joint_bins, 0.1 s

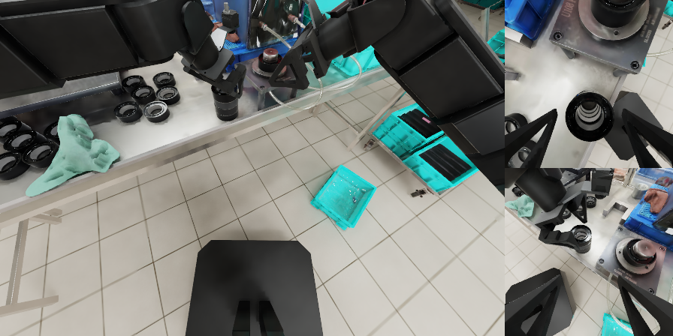R joints -63 34 53 -107 -74 3 67, 567 -37 151, 32 67 -67, 91 -42 0, 85. L joints 84 -37 -87 106 85 32 -66, 600 97 90, 34 -25 -91, -59 -81 0, 95. Torso joints 100. Base. Camera 219 27 343, 49 -1 -87, 1 -100 2

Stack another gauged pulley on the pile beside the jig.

128 128 128 128 128 128 128 218 134 128 130 128 130 128 123 247 128 128 128 128
